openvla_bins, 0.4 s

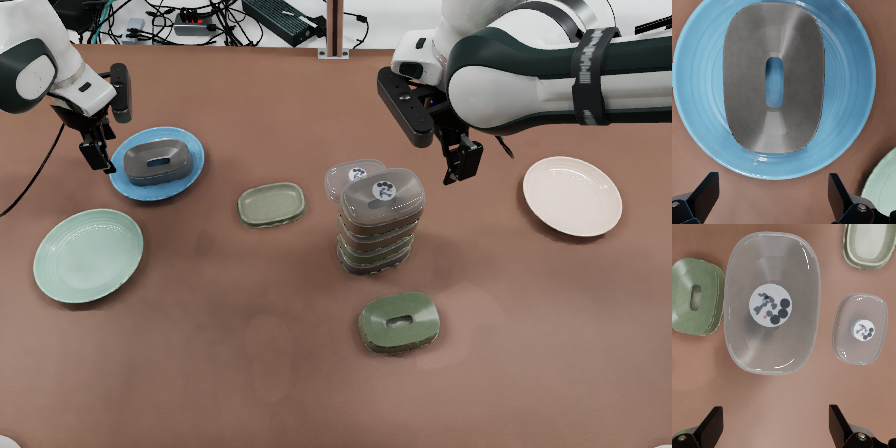R 158 -100 733, -1 51 86, -40 -79 46, 88. L -456 -139 926, 0 51 86, 24 83 -50, 88. Camera 802, 1 -51 -86

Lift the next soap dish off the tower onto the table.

124 145 151 128 131 134 255 128 128 128 128 128 128 255
